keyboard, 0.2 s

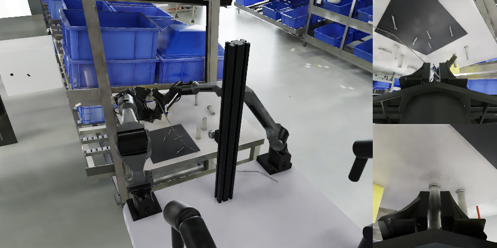R -156 831 1295, -53 81 26, -44 0 -90, 13. L -159 703 1069, 24 77 59, -93 1 37, 15. Camera 870, 0 56 83, 100 0 0

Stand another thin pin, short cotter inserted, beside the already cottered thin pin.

R> f4 x13 L> a3 f18 w14 k2 q3
